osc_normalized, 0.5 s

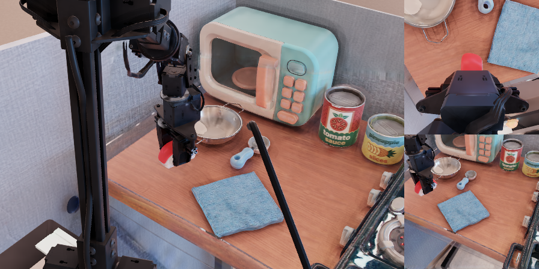R 247 121 65, -2 0 -100, -30 -95 0, 26. Camera -189 -274 531, 63 50 -60, 62 -78 0

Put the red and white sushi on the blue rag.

[0.077, -0.484, -0.039, -0.001, 0.008, 0.010, 1.00]
